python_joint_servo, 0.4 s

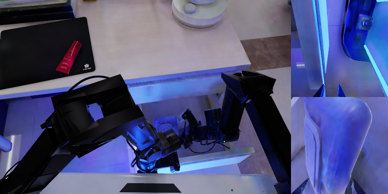R joints 11 176 67 49 -46 -18, 303 -107 -289, 15 77 -62, 73 -51 -46, 46. L joints -63 136 59 -15 1 19, 133 19 -162, -6 1 -100, -99 -15 6, 13. Camera -35 18 616, 50 1 -87, 1 -100 0
right.servo_j([0.190, 3.079, 1.172, 0.848, -0.799, -0.310])
right.gripper.move(0.046)
left.servo_j([-1.108, 2.367, 1.031, -0.263, 0.020, 0.330])
left.gripper.move(0.013)

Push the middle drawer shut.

right.servo_j([0.190, 3.093, 1.170, 0.857, -0.753, -0.316])
right.gripper.move(0.047)
left.servo_j([-1.136, 2.390, 1.050, -0.272, 0.062, 0.293])
left.gripper.move(0.012)
